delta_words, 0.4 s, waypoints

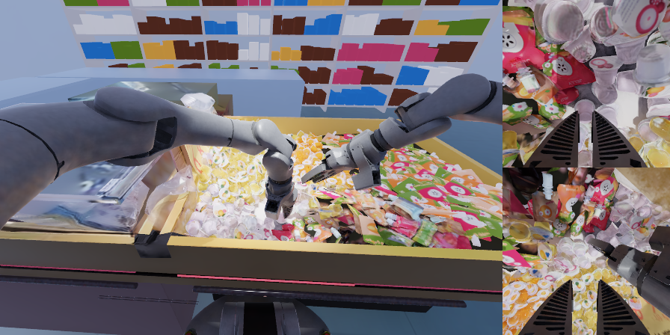R 201 406 549, -47 78 42, -86 -29 -41, 44. L 115 565 547, 13 94 31, -92 0 39, 22. Base. Camera 610, 0 55 84, 100 0 0

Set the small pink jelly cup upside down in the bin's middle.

R right 0 open 1 L right 1 down 9 close 3 B500500500
